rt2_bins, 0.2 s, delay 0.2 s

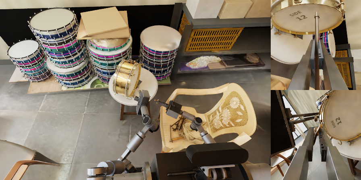R 533 23 362, 55 84 2, 72 -46 -53, 8. L 614 144 375, 93 4 -36, 36 -28 89, 5. Camera -46 230 1328, 58 -4 -81, -7 -100 1

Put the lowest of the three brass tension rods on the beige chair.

0 129 129 129 128 128 128 255 128 128 128 128 128 128 255
